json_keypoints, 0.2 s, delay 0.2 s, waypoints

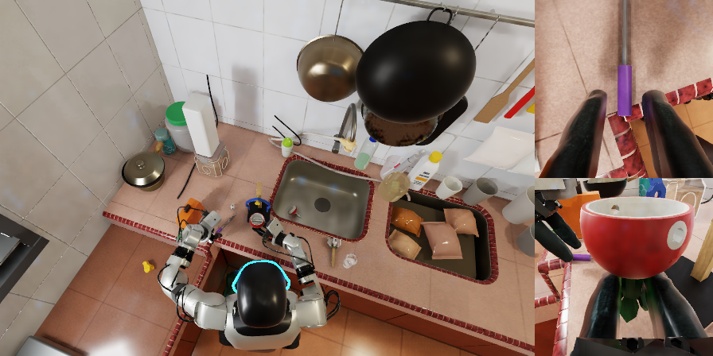R 342 16 75, 57 80 -18, 81 -59 -4, 17. L 334 191 28, 36 -31 -88, -65 -76 0, 27. Camera -105 -2 1131, 54 -2 -84, -1 -100 2
{"right": {"points": [273.3, -80.2, 96.9, 327.4, 26.4, 76.0, 357.0, 4.8, 74.4]}, "left": {"points": [290.4, 229.0, 133.4, 318.7, 173.5, 28.1, 349.2, 209.4, 28.0]}}

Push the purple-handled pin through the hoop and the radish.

{"right": {"points": [272.8, -80.3, 96.0, 333.5, 21.5, 74.8, 349.7, 9.7, 73.9]}, "left": {"points": [295.7, 222.7, 121.6, 324.2, 168.3, 16.0, 354.2, 203.4, 16.1]}}
